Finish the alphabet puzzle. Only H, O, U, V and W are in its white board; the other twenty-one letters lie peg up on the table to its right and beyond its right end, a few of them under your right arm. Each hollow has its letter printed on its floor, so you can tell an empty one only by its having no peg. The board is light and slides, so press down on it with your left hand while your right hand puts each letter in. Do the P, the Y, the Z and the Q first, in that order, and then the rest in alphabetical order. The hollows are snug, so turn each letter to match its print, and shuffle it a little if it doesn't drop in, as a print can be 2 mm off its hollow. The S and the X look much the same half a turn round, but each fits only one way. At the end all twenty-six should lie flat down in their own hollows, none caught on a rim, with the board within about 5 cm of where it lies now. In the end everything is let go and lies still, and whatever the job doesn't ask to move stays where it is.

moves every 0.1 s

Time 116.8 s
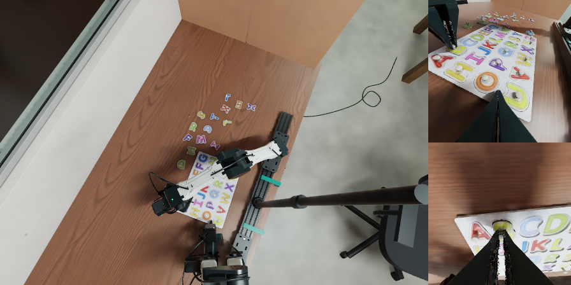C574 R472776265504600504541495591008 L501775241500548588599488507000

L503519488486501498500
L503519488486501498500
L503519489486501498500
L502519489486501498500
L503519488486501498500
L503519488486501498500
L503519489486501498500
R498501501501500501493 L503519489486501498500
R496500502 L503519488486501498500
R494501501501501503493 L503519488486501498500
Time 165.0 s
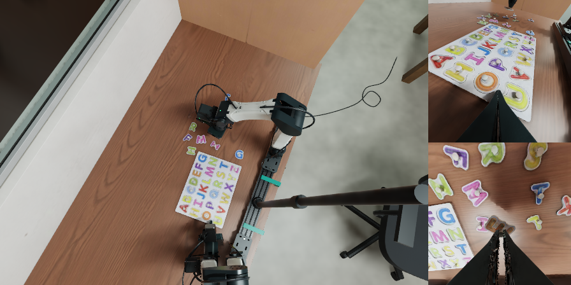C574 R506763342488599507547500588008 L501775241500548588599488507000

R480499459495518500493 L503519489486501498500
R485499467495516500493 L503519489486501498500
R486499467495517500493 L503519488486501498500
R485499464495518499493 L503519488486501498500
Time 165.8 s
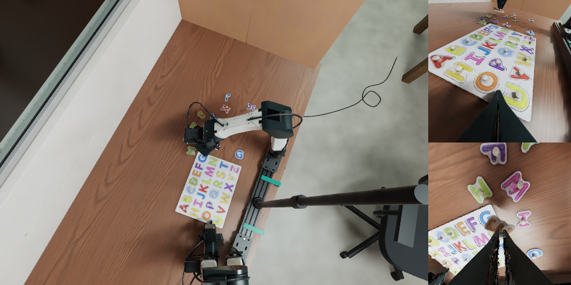C574 R494763321489599503568505573008 L501775241500548588599488507000

R482500458495518498493 L503519488486501498500
R488500467496515498493 L503519488486501498500
R488502468496517498493 L503519488486501498500
R487503465496519497493 L503519489486501498500
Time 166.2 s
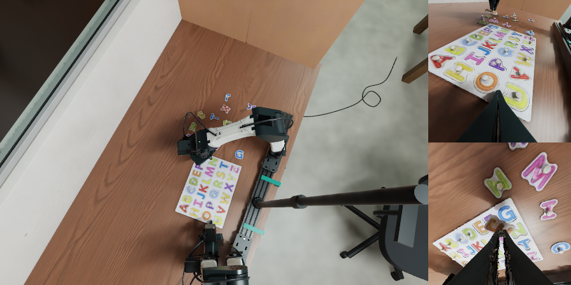C574 R488764310491600501577507563008 L501775241500548588599488507000

R486504462496519497493 L503519489486501498500
R490508465497519496493 L503519489486501498500
R494509471498519495493 L503519488486501498500
R496509476499518494493 L503519488486501498500
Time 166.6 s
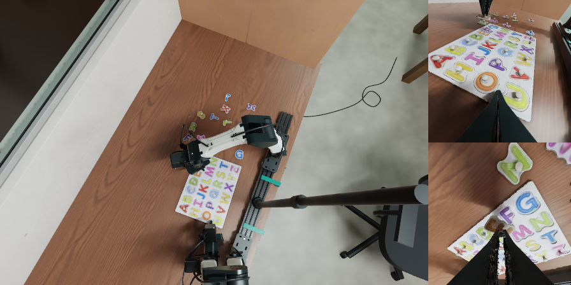C574 R483767300494600500586505550008 L501775241500548588599488507000

R498508480499515495493 L503519489486501498500
R500508485499514496493 L503519489486501498500
R503508488500512496493 L503519489486501498500
R504509490500511495493 L503519488486501498500
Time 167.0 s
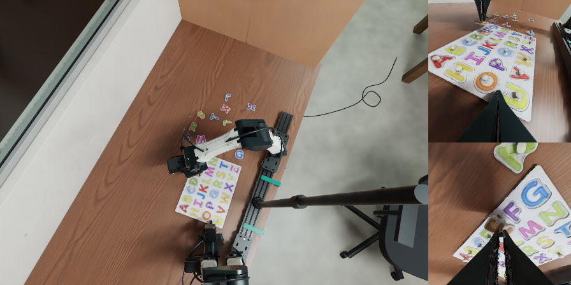C574 R482770297498600500592502539008 L501775241500548588599488507000

R505509491500510495493 L503519488486501498500
R505508491500509496493 L503519488486501498500
R505508491500509496493 L503519489486501498500
R504506491500507496493 L503519489486501498500
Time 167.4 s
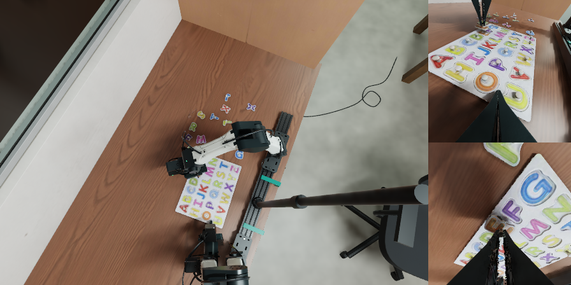C574 R482772296501600501595499531008 L501775241500548588599488507000

R504504492500505497493 L503519489486501498500
R505501493500503498493 L503519488486501498500
R505500494 L503519488486501498500
R505500494 L503519488486501498500
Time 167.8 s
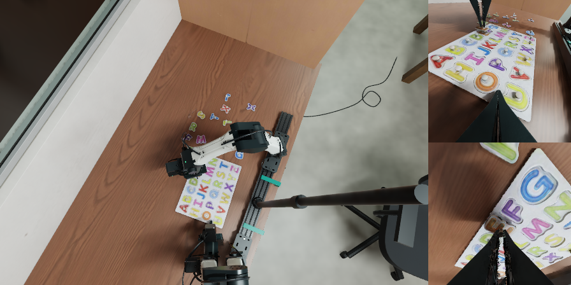C574 R482773296502600501596498529008 L501775241500548588599488507000

R505500494 L503519489486501498500
R504500495 L503519489486501498500
R503500497 L503519489486501498500
L503519488486501498500
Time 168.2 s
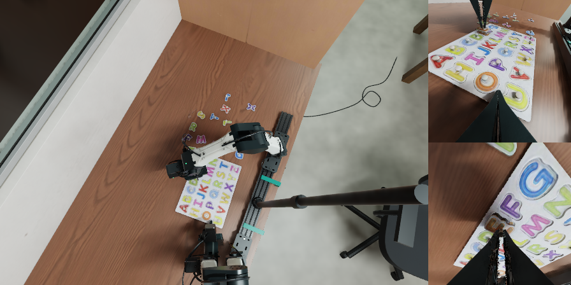C574 R483773294503600501596497528008 L501775241500548588599488507000

L503519488486501498500
L503519489486501498500
R501501500 L503519489486501498500
R501502499499500499493 L503519488486501498500
R502504500499500498493 L503519488486501498500
R502506500 L503519489486501498500
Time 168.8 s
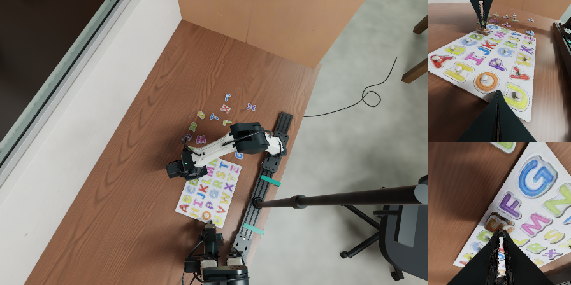C574 R484773294504600500596496528008 L501775241500548588599488507000

R503508501500500497493 L503519489486501498500
R503510502501500497493 L503519489486501498500
R503510502501500497493 L503519488486501498500
R500505502 L503519488486501498500
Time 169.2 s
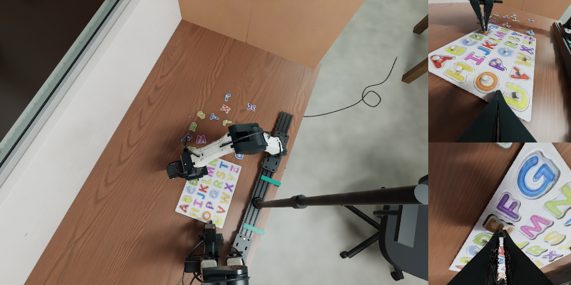C574 R484775294506600500596494528008 L501775241500548588599488507000

R499501501501500500493 L503519488486501498500
L502519489486501498500
L503519489486501498500
L503519489486501498500
L503519488486501498500
L503519488486501498500
L503519488486501498500
L503519489486501498500
L503519489486501498500
L503519489486501498500
L503519488486501498500
L503519488486501498500
L503519488486501498500
L503519489486501498500
L503519489486501498500
L503519489486501498500
R497499502501500501493 L503519488486501498500
R495498503502500503493 L503519488486501498500
R492498503502500504493 L503519489486501498500
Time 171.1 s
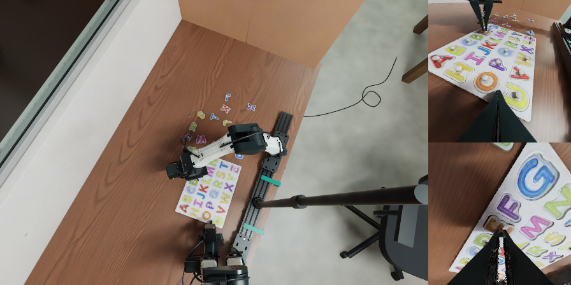C574 R484775294506600502596494528008 L501775241500548588599488507000

R491499501501500504493 L503519489486501498500
R491500502501500504493 L503519488486501498500
R491501503501501504493 L503519488486501498500
R494502502501501503493 L503519489486501498500
R496504502501501501493 L503519489486501498500
R498505502500500500493 L503519488486501498500
R500502501 L503519488486501498500
R502500501499500499493 L503519489486501498500
L503519489486501498500
L503519489486501498500
L503519488486501498500
L503519488486501498500
L503519488486501498500
L503519489486501498500
L503519489486501498500
L503519489486501498500
L503519488486501498500
R501500498 L503519488486501498500
L503519488486501498500
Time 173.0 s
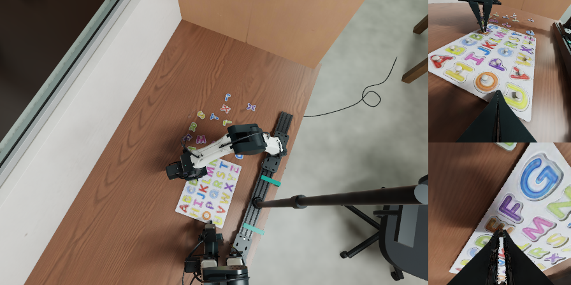C574 R484776294505600502596495528008 L501775241500548588599488507000

R500499500500500500520 L503519489486501498500
R499499501500500500520 L503519489486501498500
R494479500499499506515 L503519489486501498500
R489460499497497511500 L503519488486501498500
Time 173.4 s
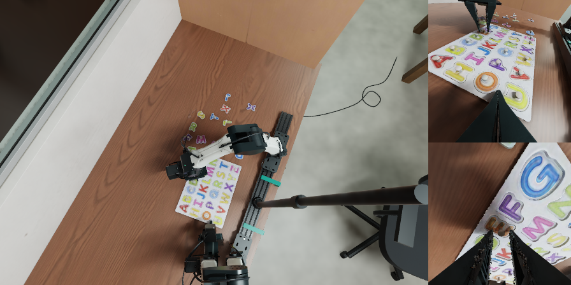C574 R484775294505600501596495528027 L501775241500548588599488507000

R488452503498496512510 L503519488486501498500
R488448507498495511510 L503519489486501498500
R487458520499495508505 L503519489486501498500
R483466529500495508500 L503519489486501498500
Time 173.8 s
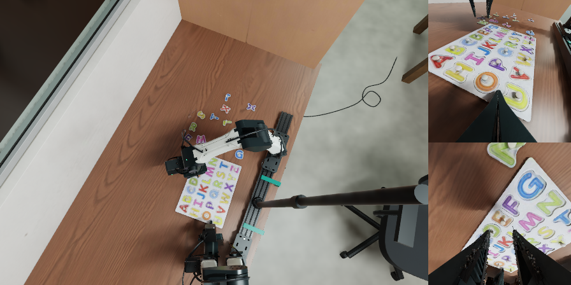C574 R482766297500600500595500531036 L501775241500548588599488507000

R482474538500495508500 L503519488486501498500
R481478541501494508500 L503519488486501498500
R482480539501494508500 L503519488486501498500
R481485538501494508500 L503519489486501498500
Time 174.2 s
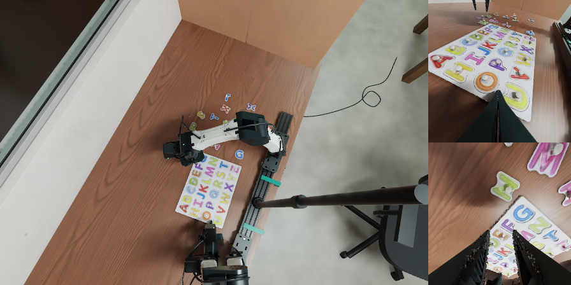C574 R479765310499600500594501533036 L501775241500548588599488507000

R482492539501494507500 L503519489486501498500
R481497541502494506500 L503519489486501498500
R484497529502494505500 L503519488486501498500
R485500529502494504500 L503519488486501498500
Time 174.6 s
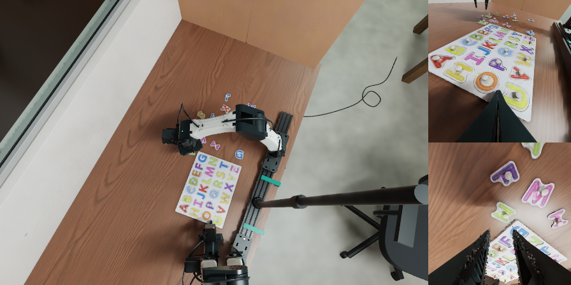C574 R476766322496600500593503536036 L501775241500548588599488507000

R484499534502494504500 L503519488486501498500
R482498539502495505500 L503519489486501498500
R484501539502495504500 L503519489486501498500
R485503533502494503500 L503519489486501498500
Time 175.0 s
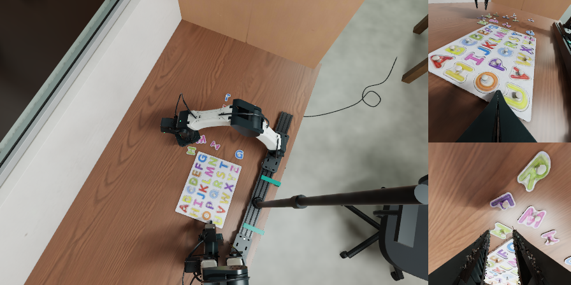C574 R473768333496600501592504539036 L501775241500548588599488507000

R486504527501494502500 L503519488486501498500
R490506520501494501500 L503519488486501498500
R493507514500495501500 L503519489486501498500
R495506510500495500500 L503519489486501498500
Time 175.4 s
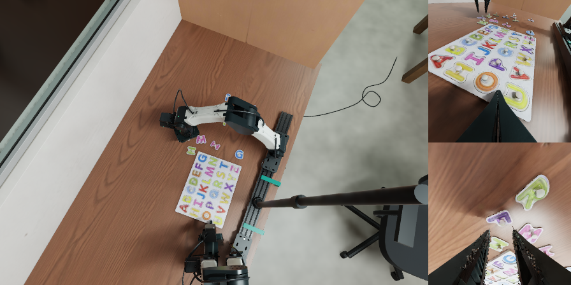C574 R472773339498600501590501543036 L501775241500548588599488507000

R494505509500496501500 L503519489486501498500
R492500508501497502500 L503519488486501498500
R493499506 L503519488486501498500
R493500505501499502500 L503519488486501498500
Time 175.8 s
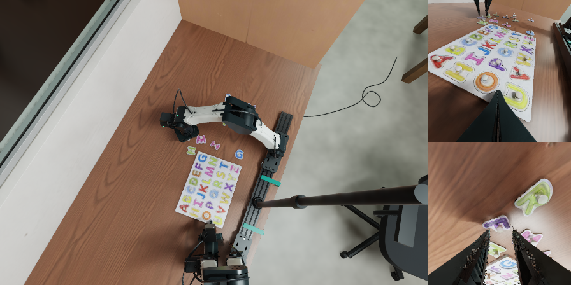C574 R472775340500600500589500545036 L501775241500548588599488507000

R495502504500500501500 L503519489486501498500
R496504504 L503519489486501498500
R495501504500500501500 L503519489486501498500
R494498504 L503519488486501498500
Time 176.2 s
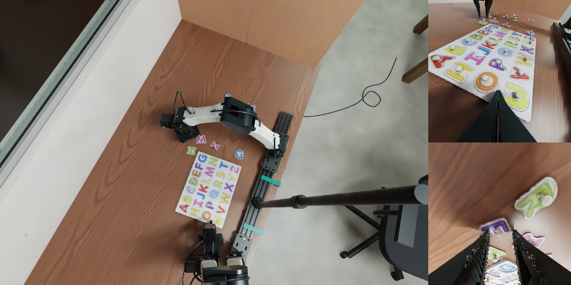C574 R473778339502600500589498545036 L501775241500548588599488507000

R493496504 L503519488486501498500
R493495504 L503519488486501498500
R494496504 L503519489486501498500
R494496504 L503519489486501498500
R495496504 L503519489486501498500
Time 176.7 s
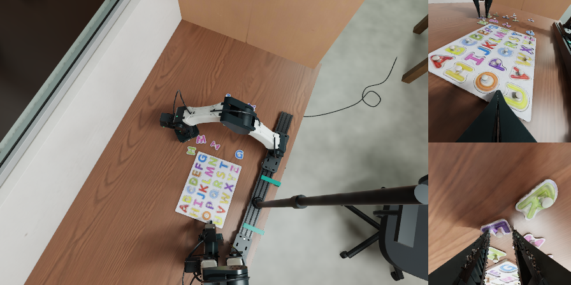C574 R472777340501600500589499545036 L501775241500548588599488507000

R496497503 L503519488486501498500
R497498502 L503519488486501498500
R498499501 L503519489486501498500
L503519489486501498500
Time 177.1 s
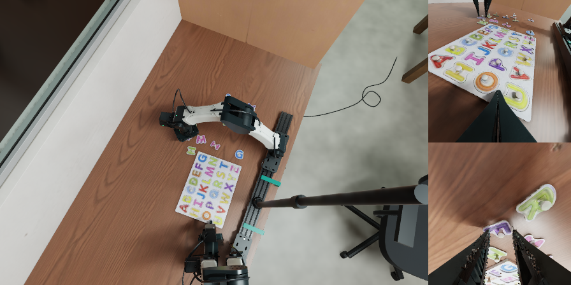C574 R471777341500600500589500545036 L501775241500548588599488507000

L503519488486501498500
L503519488486501498500
R500500500500500500464 L503519489486501498500
R500501500500500500464 L503519489486501498500
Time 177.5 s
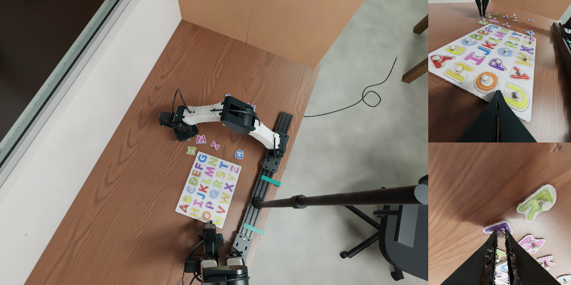C574 R471777341500600500589500545011 L501775241500548588599488507000

R500500500500500500487 L503519489486501498500
R500499500500500500493 L503519488486501498500
R495481500502497505493 L503519488486501498500
R490462501503493510493 L503519488486501498500
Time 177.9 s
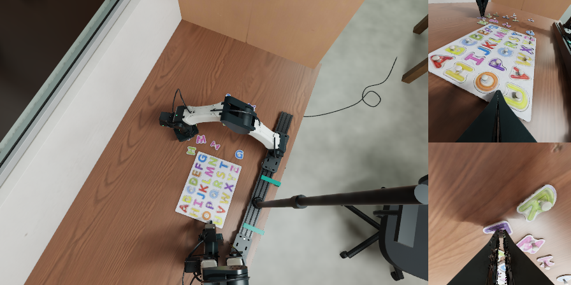C574 R471776341499600500589500546008 L501775241500548588599488507000

R490455497503486511493 L503519489486501498500
R491450493504479512493 L503519489486501498500
R497458487504474508493 L503519489486501498500
R503468482504472504493 L503519488486501498500
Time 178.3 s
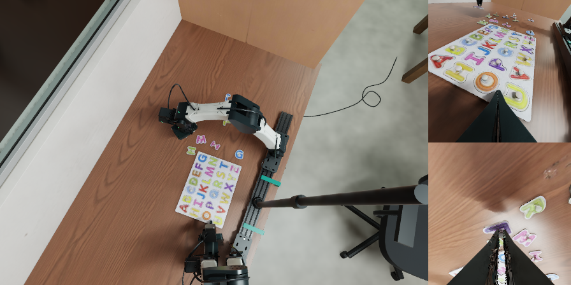C574 R468766341490599502579507561008 L501775241500548588599488507000

R508478476503470500493 L503519488486501498500
R510482474503469499493 L503519488486501498500
R511484475503470500493 L503519489486501498500
R512485476503470500493 L503519489486501498500
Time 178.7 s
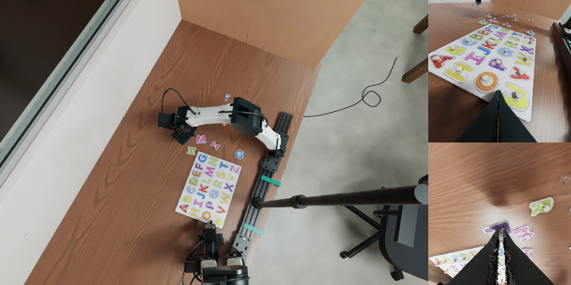C574 R469764334490599501559505581008 L501775241500548588599488507000

R514488476503469499493 L503519489486501498500
R514490476503469499493 L503519488486501498500
R515492476503469499493 L503519488486501498500
R515492476503469499493 L503519488486501498500
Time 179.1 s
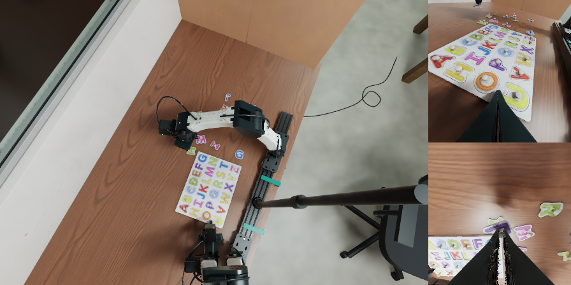C574 R472764328491600500533503594008 L501775241500548588599488507000

R515491477503469500493 L503519489486501498500
R514491477503470500493 L503519489486501498500
R514491477503470500493 L503519489486501498500
R513492477503470501493 L503519488486501498500
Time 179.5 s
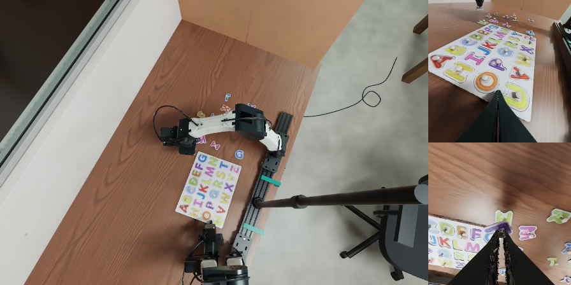C574 R475765322493600499504501600008 L501775241500548588599488507000

R513492478503469501493 L503519488486501498500
R512492479503469501493 L503519489486501498500
R511492479503469502493 L503519489486501498500
R512493479503469502493 L503519489486501498500
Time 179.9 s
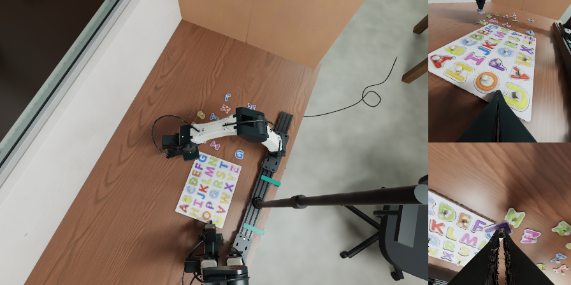C574 R477765316494600498475500597008 L501775241500548588599488507000

R513496479503470501493 L503519488486501498500
R512497479503470501493 L503519488486501498500
R513502480503471500493 L503519488486501498500
R514505482503473498493 L503519489486501498500
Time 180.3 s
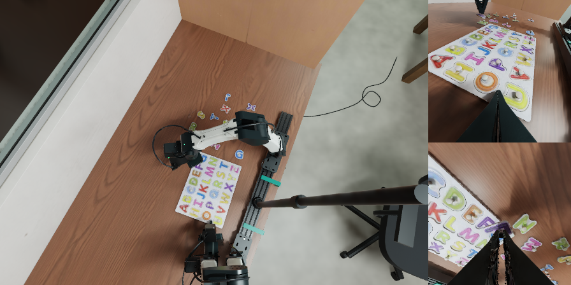C574 R479767309495600498449499586008 L501775241500548588599488507000

R514505486503478497493 L503519489486501498500
R514506490503482497493 L503519489486501498500
R514510493503486496493 L503519488486501498500
R514511495503488495493 L503519488486501498500
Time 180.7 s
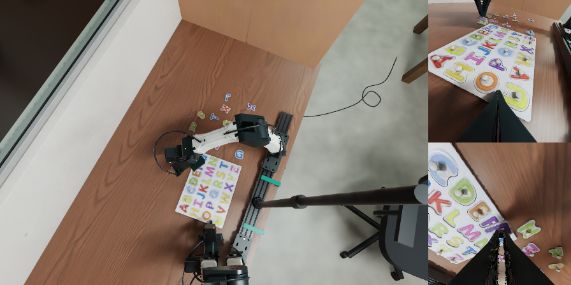C574 R480768307496600498435499576008 L501775241500548588599488507000

R513512495502490495493 L503519488486501498500
R514514495502491494493 L503519489486501498500
R514514494502491494493 L503519489486501498500
R515514494502491494493 L503519489486501498500
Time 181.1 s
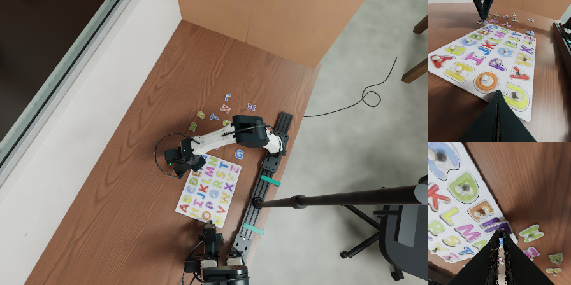C574 R481771306499600498430501571008 L501775241500548588599488507000

R513510495502493495493 L503519488486501498500
R512508496502495496493 L503519488486501498500
R512506497502497497493 L503519488486501498500
R512506497502497497493 L503519489486501498500
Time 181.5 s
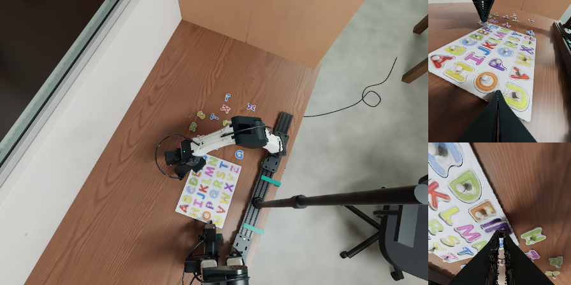C574 R482772305500600498427501569008 L501775241500548588599488507000

R511505497502497497493 L503519489486501498500
R510504498502498497493 L503519489486501498500
R508503498501498498493 L503519488486501498500
R506502500 L503519488486501498500
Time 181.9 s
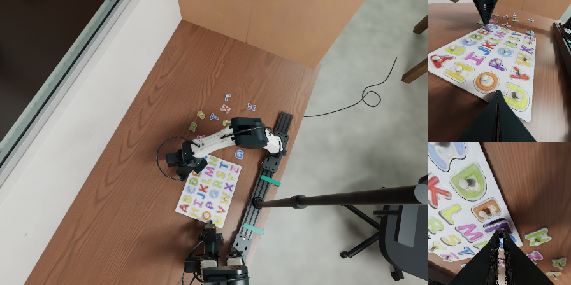C574 R484773305502600499426502567008 L501775241500548588599488507000

R504500500 L503519489486501498500
R501499500 L503519489486501498500
L503519489486501498500
L503519488486501498500
R499498500 L503519488486501498500
R499498500 L503519488486501498500
L502519489486501498500
R499498500 L503519489486501498500
L503519489486501498500
L503519488486501498500
L503519488486501498500
L503519488486501498500
L503519489486501498500
L503519489486501498500
L503519489486501498500
L503519488486501498500
L503519488486501498500
R499500499 L503519489486501498500
R499501498498500500493 L503519489486501498500
R500502498 L503519489486501498500
R501504498499500499493 L503519488486501498500
R502507499500501498493 L503519488486501498500
R503509499 L503519488486501498500
R503511500500501497493 L503519489486501498500
R503509500 L503519489486501498500
R502507500500501498493 L503519489486501498500
R502507500 L503519488486501498500
R502507500 L503519488486501498500
R502507500 L503519488486501498500
R502507500 L503519489486501498500
R502507500 L503519489486501498500
R502506500 L503519489486501498500
R501505500 L503519488486501498500
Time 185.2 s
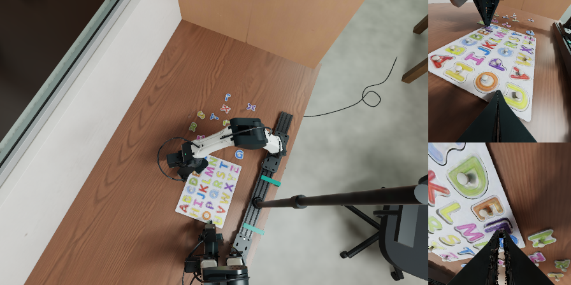C574 R485775305504600500426503567008 L501775241500548588599488507000

R500503499 L503519488486501498500
L503519488486501498500
L503519489486501498500
L503519489486501498500
R498500497498500501493 L503519489486501498500
R497499495497500501493 L503519488486501498500
R495500495497500502493 L503519488486501498500
R492501495497500503493 L503519489486501498500
R492502494497500503493 L503519489486501498500
R491503494496499503493 L503519489486501498500
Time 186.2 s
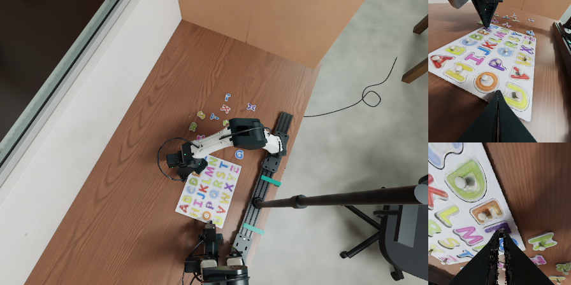C574 R484776304503600499426503567008 L501775241500548588599488507000

R496504497498499501493 L503519488486501498500
R499504498499499500493 L503519488486501498500
R499505498 L503519488486501498500
R500502499500500499493 L503519489486501498500
R502500500 L503519489486501498500
L503519489486501498500
L503519488486501498500
L503519488486501498500
L503519488486501498500
L503519489486501498500
L503519489486501498500
L503519489486501498500
L503519488486501498500
R500499500500500500518 L503519488486501498500
R499498500500500500518 L503519489486501498500
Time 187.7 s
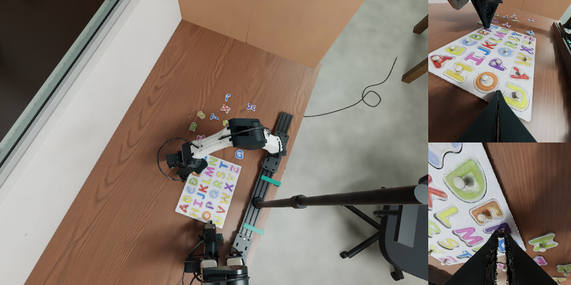C574 R484776304504600499426504567018 L501775241500548588599488507000

R495479499499503505514 L503519489486501498500
R490459498498507511500 L503519488486501498500
R492451499498514512512 L503519488486501498500
R496446500498519511512 L503519489486501498500
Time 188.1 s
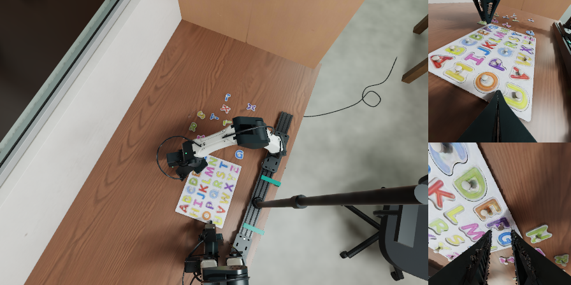C574 R484770304500600498431501572034 L501775241500548588599488507000

R510457504498523508506 L503519489486501498500
R520468507498525507500 L503519489486501498500
R533477511498526506500 L503519488486501498500
R538483512498526506500 L503519488486501498500
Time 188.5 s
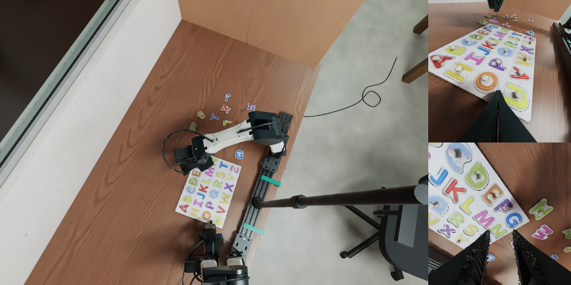C574 R492762306496600498448499586037 L501775241500548588599488507000

R527486510498520506500 L503519488486501498500
R526495511498520506500 L503519489486501498500
R528504513498521507500 L503519489486501498500
R529505512498519505500 L503519489486501498500
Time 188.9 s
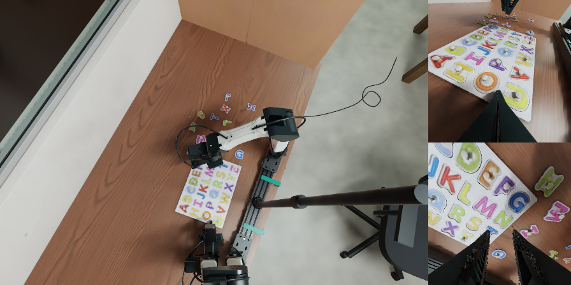C574 R502764308492600498465499594037 L501775241500548588599488507000

R530505512498519506500 L503519488486501498500
R530507513498520507500 L503519488486501498500
R528505512498518506500 L503519488486501498500
R529503513498520506500 L503519489486501498500
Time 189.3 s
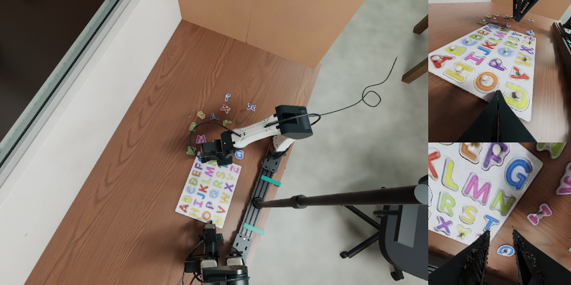C574 R513767312488599498481500598037 L501775241500548588599488507000

R531502514497522507500 L503519489486501498500
R525500512498518506500 L503519489486501498500
R524502511498518504500 L503519488486501498500
R524505510498518503500 L503519488486501498500
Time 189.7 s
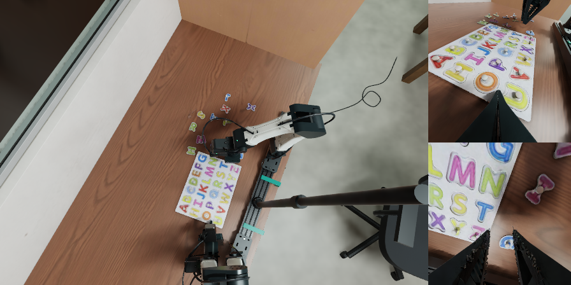C574 R522769315485599499499501600037 L501775241500548588599488507000

R524505510498518502500 L503519489486501498500
R519506508499517500500 L503519489486501498500
R515508506499515498500 L503519489486501498500
R514510506499514497500 L503519488486501498500
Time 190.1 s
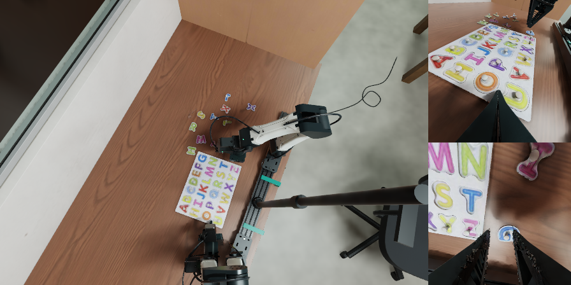C574 R529772316488599499513502599037 L501775241500548588599488507000

R512509505499512497500 L503519488486501498500
R510508504500508496500 L503519488486501498500
R509508503500506496500 L503519489486501498500
R508508503500504496500 L503519489486501498500
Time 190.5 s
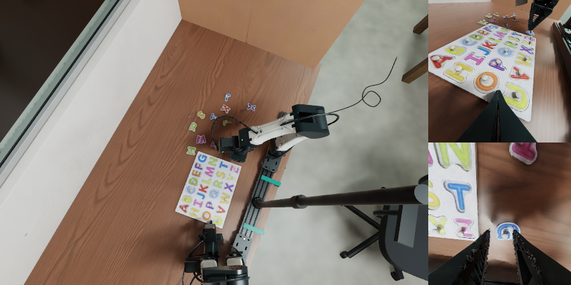C574 R531774317494600500520501598037 L501775241500548588599488507000

R508508503501503496500 L503519489486501498500
R509508503501502496500 L503519488486501498500
R507506503501502498500 L503519488486501498500
R505503503 L503519488486501498500
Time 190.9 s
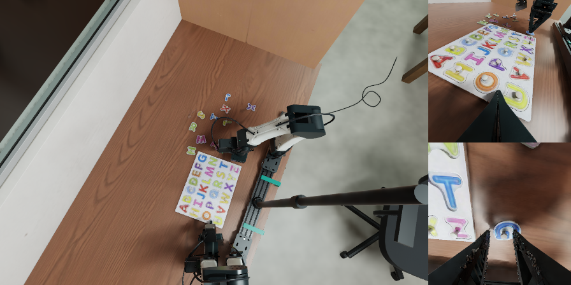C574 R533776317499600500521500598037 L501775241500548588599488507000

R503502503 L503519489486501498500
R502501503 L503519489486501498500
R502501503 L503519489486501498500
R502501503 L503519488486501498500
R501501503 L503519488486501498500
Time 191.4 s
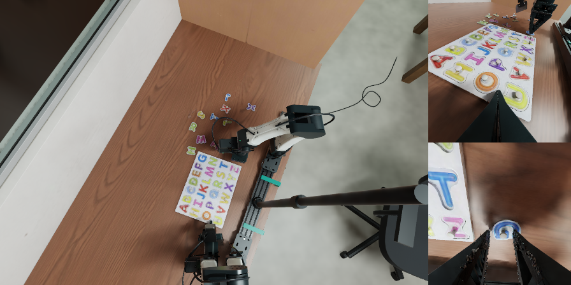C574 R534777317499600500522500598037 L501775241500548588599488507000

R500499502 L503519489486501498500
R499498501 L503519489486501498500
R498498501 L503519488486501498500
L503519488486501498500
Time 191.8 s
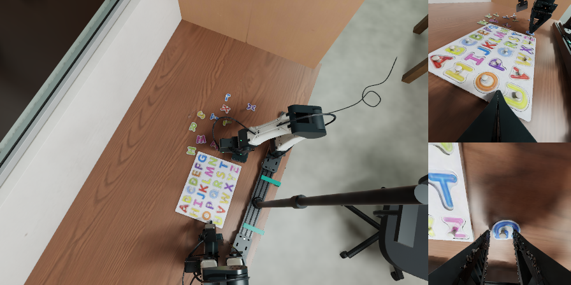C574 R534777317498600500523500597037 L501775241500548588599488507000

L503519489486501498500
L503519489486501498500
L503519489486501498500
R500500500500500500463 L503519488486501498500
R501501500500500499463 L503519488486501498500
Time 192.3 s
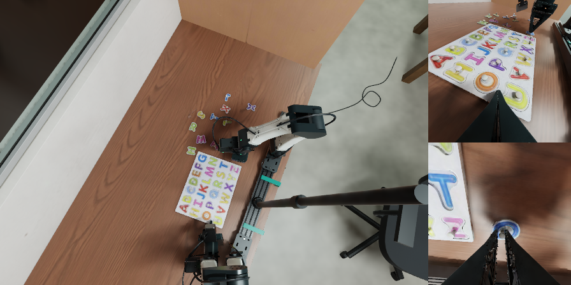C574 R534777317498600500523500597011 L501775241500548588599488507000

R500500500500500500487 L503519488486501498500
R499500500500500500493 L503519489486501498500
R491490500500498507493 L503519489486501498500
R483480499499496514493 L503519489486501498500
